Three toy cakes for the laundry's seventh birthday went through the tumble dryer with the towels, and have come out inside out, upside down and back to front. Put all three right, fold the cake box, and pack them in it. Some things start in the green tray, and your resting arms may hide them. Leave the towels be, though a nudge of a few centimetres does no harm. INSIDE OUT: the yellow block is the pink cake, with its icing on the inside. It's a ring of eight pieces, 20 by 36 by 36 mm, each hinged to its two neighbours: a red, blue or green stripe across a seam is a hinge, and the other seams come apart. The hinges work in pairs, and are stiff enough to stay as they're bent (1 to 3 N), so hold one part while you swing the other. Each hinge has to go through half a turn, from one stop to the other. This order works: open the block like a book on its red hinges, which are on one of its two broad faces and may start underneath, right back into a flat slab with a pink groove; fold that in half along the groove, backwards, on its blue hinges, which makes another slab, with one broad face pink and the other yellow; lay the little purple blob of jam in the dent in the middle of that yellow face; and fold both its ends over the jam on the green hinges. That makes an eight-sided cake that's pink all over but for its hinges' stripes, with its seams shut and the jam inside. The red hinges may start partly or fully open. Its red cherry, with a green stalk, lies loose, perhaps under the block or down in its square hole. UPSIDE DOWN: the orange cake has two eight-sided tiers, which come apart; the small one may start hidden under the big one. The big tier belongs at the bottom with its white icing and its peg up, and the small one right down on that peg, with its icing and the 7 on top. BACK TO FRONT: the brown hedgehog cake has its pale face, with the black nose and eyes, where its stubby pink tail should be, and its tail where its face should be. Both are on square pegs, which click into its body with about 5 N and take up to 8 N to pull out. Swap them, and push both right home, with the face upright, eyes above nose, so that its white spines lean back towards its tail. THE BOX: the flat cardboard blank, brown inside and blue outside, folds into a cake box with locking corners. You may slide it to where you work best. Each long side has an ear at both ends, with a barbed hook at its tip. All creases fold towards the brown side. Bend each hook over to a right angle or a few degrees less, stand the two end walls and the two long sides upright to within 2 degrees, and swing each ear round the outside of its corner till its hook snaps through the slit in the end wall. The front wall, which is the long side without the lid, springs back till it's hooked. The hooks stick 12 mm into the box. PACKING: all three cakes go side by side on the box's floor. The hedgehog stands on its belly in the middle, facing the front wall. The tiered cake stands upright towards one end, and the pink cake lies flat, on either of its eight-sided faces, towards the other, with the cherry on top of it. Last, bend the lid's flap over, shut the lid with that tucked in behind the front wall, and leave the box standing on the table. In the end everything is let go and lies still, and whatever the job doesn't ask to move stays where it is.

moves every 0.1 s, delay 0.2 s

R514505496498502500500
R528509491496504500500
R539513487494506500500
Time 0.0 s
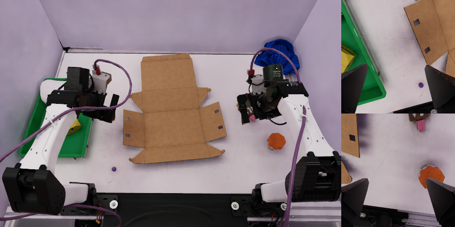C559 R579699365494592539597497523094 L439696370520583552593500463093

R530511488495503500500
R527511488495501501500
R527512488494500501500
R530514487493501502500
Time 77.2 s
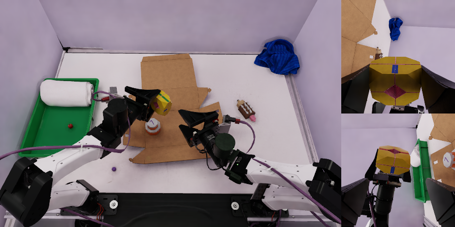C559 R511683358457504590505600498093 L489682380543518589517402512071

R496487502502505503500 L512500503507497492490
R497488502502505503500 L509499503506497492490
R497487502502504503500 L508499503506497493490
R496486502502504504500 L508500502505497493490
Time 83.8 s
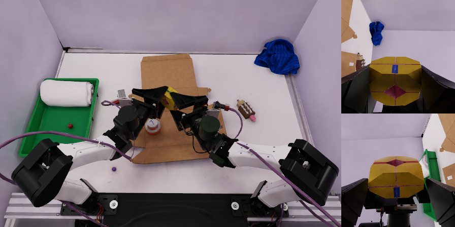C559 R504679373462503593501600497093 L497679382540502592503400501071

R501498500
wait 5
R501500500501500500460
R501500500501500500460
R500500499500500500460
R500499499500500500460
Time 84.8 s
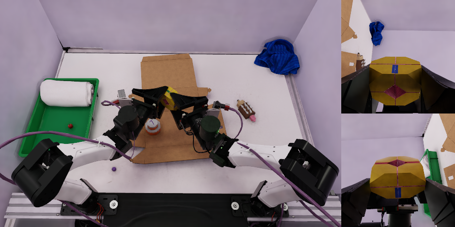C559 R504679373462503592500600497077 L497679382540502592502400501071

R501499500500500500460
R501499500500500500460
R500499499
R500499499
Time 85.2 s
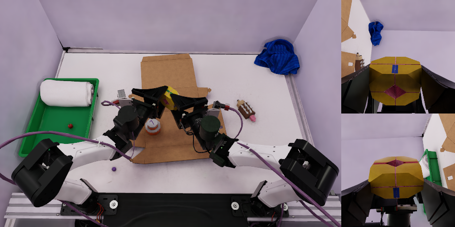C559 R504679373462503592501600497072 L497679382540502592502400501071

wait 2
R501500500500497500490 L501501501500503501490
R502499500500494500490 L501501502500506501490
R503500499501489500490 L501501504500511501490
R504500499501484501490 L505501503500518500490
R505500498501480501490 L507501503500523501490
R506499498501477501490 L509500504500526501490
R507496497501475502490 L510497504501529501490
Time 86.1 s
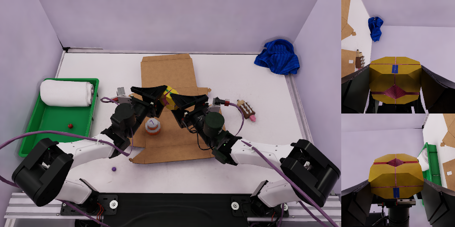C559 R504680373451503587501600497072 L496680383547502588501400502071

R507495497502473502490 L511496503501531500490
R505495497502472502490 L510496502501531500490
R503495498502471502490 L508495502502531500490
R501493499503471502490 L506493502502530500490
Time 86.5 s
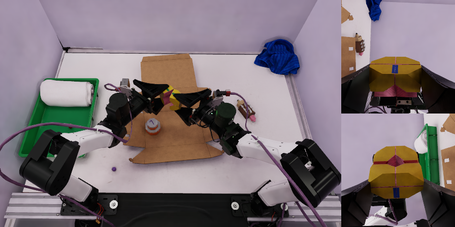C559 R507681374432504573501600495072 L499681384568503573501400503071

R500491499504470502490 L506492502503530499490
R500491497504470502490 L506491500503531499490
R500491496504469503490 L506491498503532499490
R500492495504469503490 L506492496503532499490
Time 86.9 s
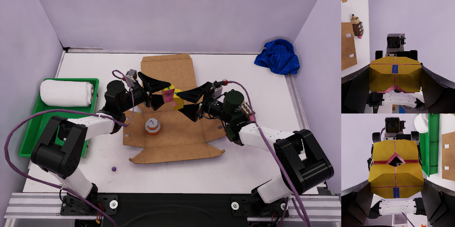C559 R508681376416505554501600494072 L501682387585503553501400505071

R500492494503469503490 L507492493503532499490
R500492492503471503490 L506492492503530499490
R499491492503473502490 L506491490502528499490
R499491491503476502490 L504492489502525499490
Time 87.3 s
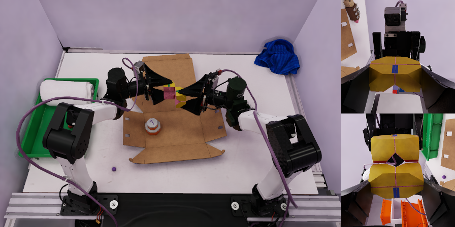C559 R510681378404503529501600495072 L503682389596502527501400504071

R499491493502479502490 L503492490502522499490
R499493494501486502490 L501494491501516499490
R499495495500491501490 L500496493500511500490
R498495496500495501490 L499497494500507500490
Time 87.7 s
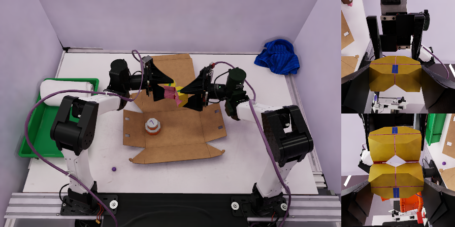C559 R510680378401501511501600497072 L504680389599501511500400502071

R498495498501497501490 L499496496500505500490
R498495499 L499497498500504500490
R498495500 L499497498500504500490
R498495500 L499497498500504500490
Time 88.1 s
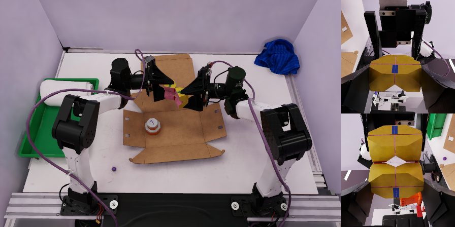C559 R510680377400501507500600497072 L504680387600500506500400502071

R498495500 L499497498500504500490
R498495500 L499496498500504500490
R498496500 L499497499500504500490
R498496501 L499497499500503500490
R498497501 L499498499
R498498501 L499499499
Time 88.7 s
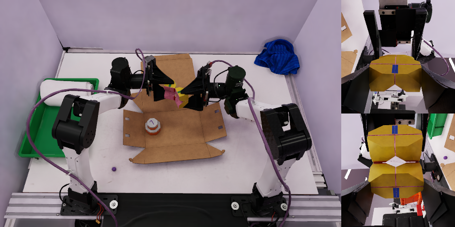C559 R510679377400500506500600497072 L504680387600500505500400502071

R498498501
R499498501
R499498501
R498498501
R498498501
R498498501
R499498502
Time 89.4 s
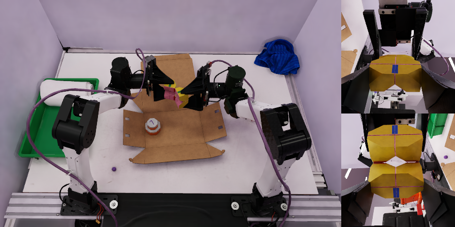C559 R510679376400500505500600497072 L504680387600500504500400502071

R499498502
R499498502
R499499502
R499499502 L499500501501500500522
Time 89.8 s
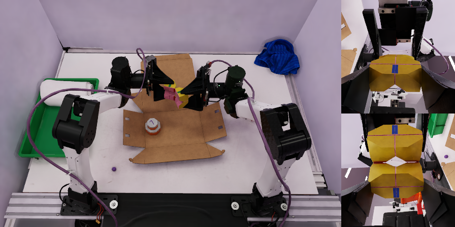C559 R510679376400500505500600497072 L504679387600500503500400503071

R499499502 L499500501501500500522
R499499502 L499500501500500500522
R499502501 L499500503
R500504501 L499499504
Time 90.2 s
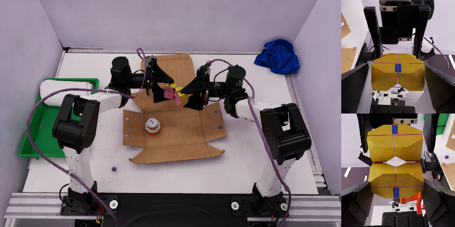C559 R510678376400499504499600499072 L504679386600500501500400503091

R500504501497501499490 L499499505501497500500
R499505501497500499490 L500499505501497500500
R500504501497501499490 L500498505501497500500
R500505501497501499490 L500498505501497500500
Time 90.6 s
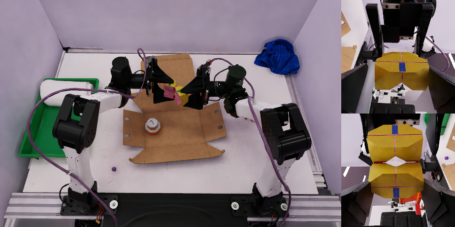C559 R510678376400499504499600500072 L504680385600500500500400503092

R500505500497501499490 L485499504501497500500
R500505501497501499490 L470499504501497500500
R500505500497500499490 L458501498502497504500
R500505500497500499490 L454504491502497507500
R500510500496504492490 L461509475503498515500
R500515500496507485490 L468513463504499521500
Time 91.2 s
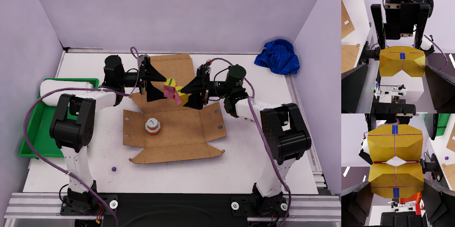C559 R510678377400499505499600500072 L496680388600502502502400502092

R501520500496511478490 L473518456504500527500
R502520497497512474490 L473522452505500531500
R503524494496512472490 L468526448505499536500
R504531491494512470490 L463528444506499540500
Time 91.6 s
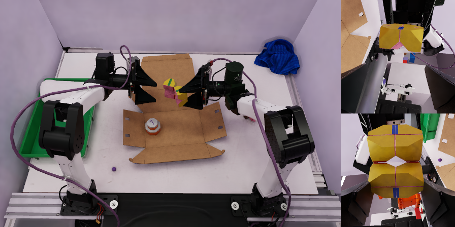C559 R510680379401510512509600497072 L488682384599513503513401498092

R506536490493512469490 L461528442506500541500
R508535489493512469490 L462526444506501540500
R509531490494512470490 L464527449505501537500
R510526490495512470490 L464530452503500536500
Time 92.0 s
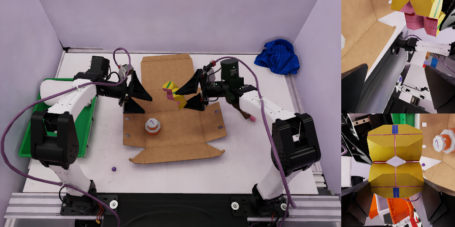C559 R509685379409534523533594492072 L480688373591541507542409492092

R510524491496512471490 L463533452502499536500
R511523491496512471490 L464533453501499536500
R512522491496512471490 L464532455502499536500
R514522491496512470490 L464531455502499535500
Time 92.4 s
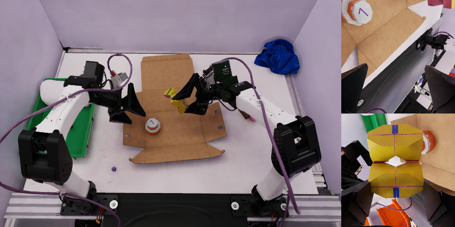C559 R509692378424557530554582482072 L471692362575565512566426486092

R514522492496513470490 L463531456502499535500
R515524492495513470490 L461530457502498536500
R516529492494514470490 L460529458503497536500
R518534493492515469490 L459529459503497536500
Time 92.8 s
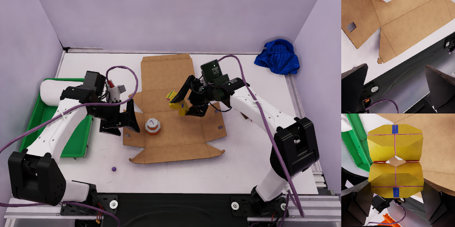C559 R509695377446575538572565476072 L463699350551584516586452481092

R519535492492516468490 L457531459503495536500
R520533492492516468490 L456532461503494536500
R521528491493515470490 L461540469502493530500
R522525491494513472490 L467547478502493524500
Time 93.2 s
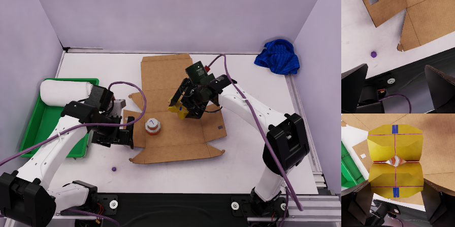C559 R509701377466585540581548466072 L456705340530593521594475477092

R524523490494512474490 L472552487502492518500
R525524490494513472490 L479537496503493513500
R525527489494514470490 L486520502505495509500
R524536489494514469490 L491506506506496506500
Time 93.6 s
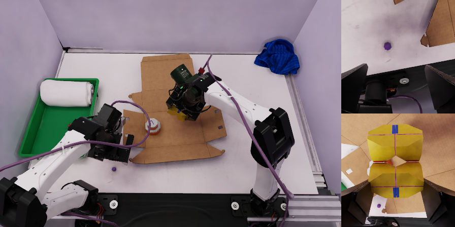C559 R509706378488591539585531456072 L450718332511598519597493478092

R526545487494513468490 L491505503505497505500
R528547486494510474490 L490505500503497505500
R528542486495507480490 L490505498502497505500
R526526488497504486490 L490505497501497505500
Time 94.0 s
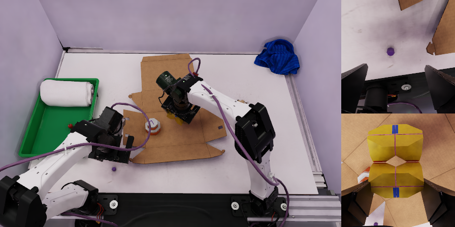C559 R508715377510593536584512447072 L449720333509597522598495479092

R522521487497503489490 L490505497501497506500
R518521485496502491490 L490505497501497506500
R517519485496501491490 L490505496501497505500
R517522483495500491490 L489505497501497505500
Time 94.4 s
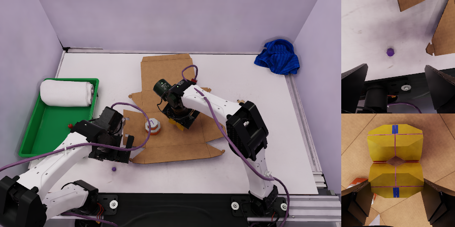C559 R510722376516593534582507443072 L449720333509597523598495479092

R518524484495500491490 L489505497501497505500
R518525485495501491490 L490505496501497505500
R519522485494501491490 L490505496501498505500
R519522485494501491490 L490505496501498505500
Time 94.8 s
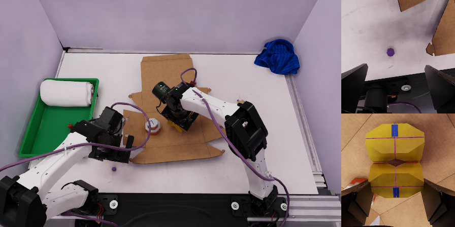C559 R509724376516593534582507443072 L449720333509597523598495479092

R519524485494500491490 L490505496501497505500
R519527484493500491490 L491505496501498505500
R519527484493500491490 L491505496501498505500
R519524484493500491490 L490505496501497505500
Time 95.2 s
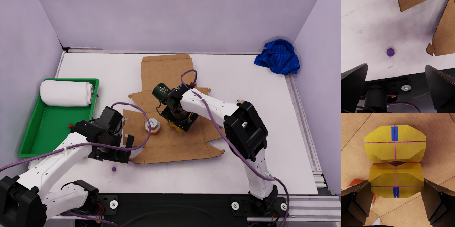C559 R508726376515593535581508443072 L449720333509597523598495479092

R520522484493500491490 L490505496501497505500
R520519483493500491490 L490505496501497505500
R520518483493500491490 L490505496501497505500
R520517483492500491490 L490505496501497505500
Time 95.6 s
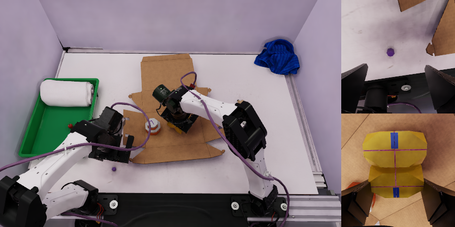C559 R508728376515592535581508443072 L449720333509597523598495479092

R520517483492500491490 L490505496501497505500
R520517483492500491490 L490505496501497505500
R520517483492500491490 L490505496501497505500
R520517483492500491490 L490505496501497505500
R520517483492500491490 L490505496501497505500
R519516483493500491490 L490505496501497505500
R517512486494500492490 L491505496501498505500
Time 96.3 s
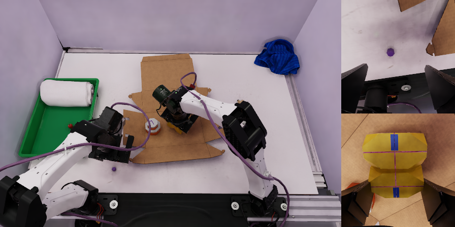C559 R509729375516593534581507442072 L449720333509597523598496480092

R514508489495500494490 L493504497501498504500
R514507489495500494490 L496502498
R514507489495500494490 L497502499
R514507489495500494490 L498502499
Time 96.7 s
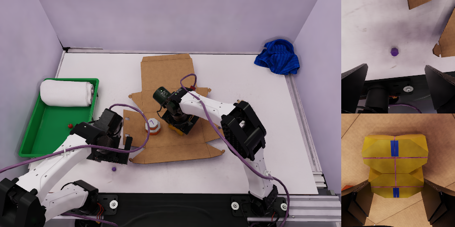C559 R509730375517593533582506442072 L447721333506597524598499482092

R513507489495500494490 L498502499
R513507488495500494490 L498501499
R513507489495500494490 L498501499
R513507489495500494490 L499501499
R513507489495500494490 L499501499
R513507489495500494490 L499501499
R513507489495500494490 L498501499
R512507489496500495490 L498501499
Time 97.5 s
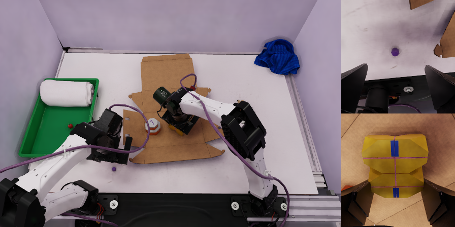C559 R509731375517593533582506442072 L447721333505597524598499482092

R509505492497500496490 L499501499
R508505493497500497490 L499501499
R508505493497500497490 L499501499
R507505493497500497490 L499501499
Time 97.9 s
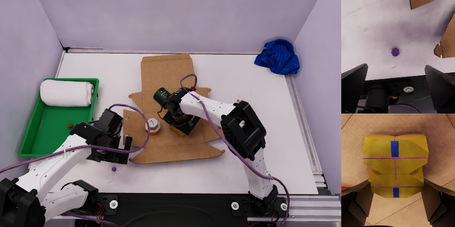C559 R511731374519593532582503442072 L447721333505597524598500482092

R507505493497500497490 L499501499
R507505493497500497490 L499501499
R507505493497500497490
R507505493497500497490
R507505493497500497490
R507505493497500497490
R507505493497500497490
R507505493497500497490
R507505493497500497490
R507505493497500497490
R507505493497500497490
R508505493497500497490
R508505493497500497490
R507505493497500497490
R507505493497500497490
R507505493497500497490
R507505493497500497490
R507505493497500497490
R507505493497500497490
R507505493497500497490
R507505493497500497490
R507505493497500497490
R508505493497500497490
R508505493497500497490
R507505493497500497490
R507505493497500497490
R507505493497500497490
R507505493497500497522 L500500499499500500460
R507505493497500497522 L500500499499500500460
R507505493497500497521 L500500500500500500467
L500500500500500500495
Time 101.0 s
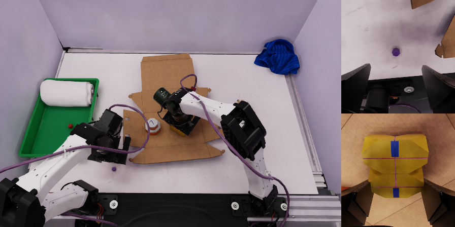C559 R512732373520593530582501442081 L447721333504597524598500482069

R496495504
R496496504
R496496504
R496496504
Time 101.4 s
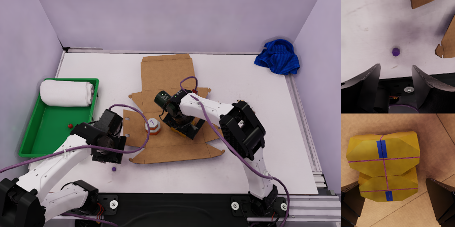C559 R513733371523593528581497442092 L447721333504597524598500482050

R496496504
R496496504
R495481505
R494467505503500502500
R493456507505496503500
R491450510508493505500
R493456510512486506500
R494457512516481507500
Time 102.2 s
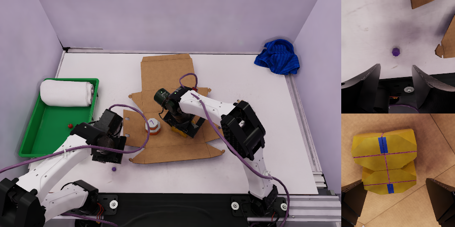C559 R514729370524593526582495443092 L447721333504597524598500482050

R493462513520477508500
R492468515522475508500
R488473519524473508500
R485474522524473509500
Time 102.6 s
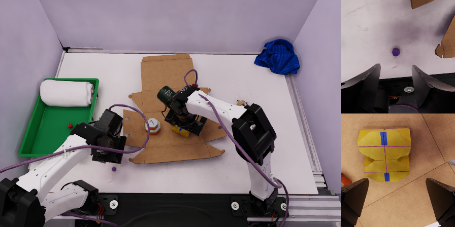C559 R516723369518592534590499455092 L447721333504597524598500482050

R484473524525473510500
R483471525526473510500
R482469525526473511500
R481468525526473512500
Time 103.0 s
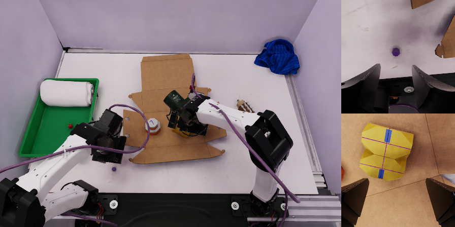C559 R518723368506589546598504479092 L447721333504597524598500482050

R480468525526473513500
R480467524525472513500
R480466525525473513500
R479464525525472514500
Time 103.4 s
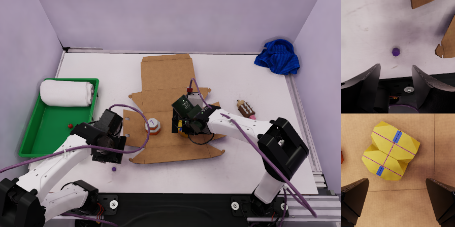C559 R519723368491582556600508505092 L447721333504597524598500482050

R479463524526472514500
R479462522526472514500
R479461522527471514500
R479460521527471514500
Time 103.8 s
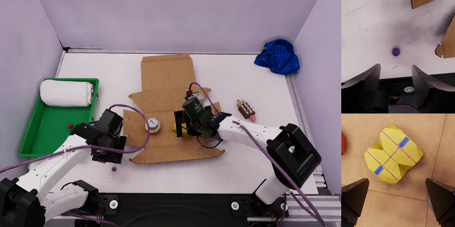C559 R520723369471574561594510532092 L447721333504597524598500482050

R479459521527471514500
R480459520527471514500
R480458519528471514500
R481459517528470514500
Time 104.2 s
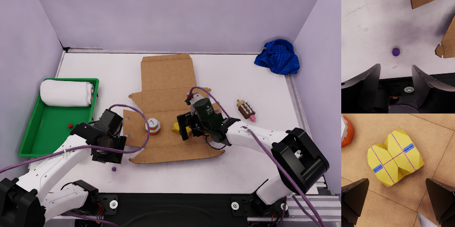C559 R520723371456567560585510552092 L447721333504597524598500482050

R481462516526475514500
R480464515524479513500
R480467514522483512500
R482472514520486511500
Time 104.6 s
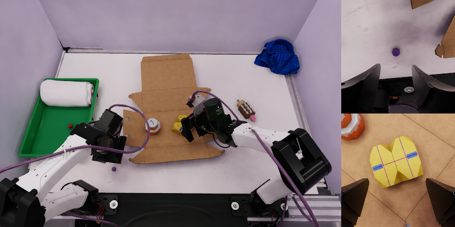C559 R520723372440558555571508570092 L447721333504597524598500482050

R485477514518488510500
R487478514516491509500
R488475513515493509500
R487471514514494509500
